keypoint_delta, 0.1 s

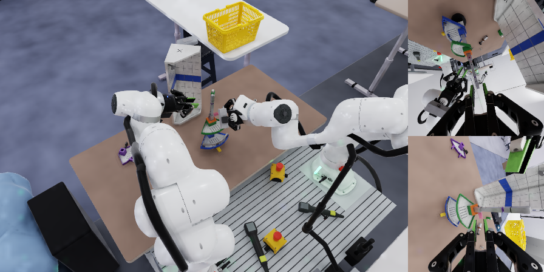R 81 933 870, -56 61 56, -18 -75 64, 22. L -45 849 859, 75 45 49, -46 -17 87, 28. Camera 1171, 0 78 63, 100 0 0

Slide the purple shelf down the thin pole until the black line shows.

R512485519488510464486512478 L493490493481527498478533498
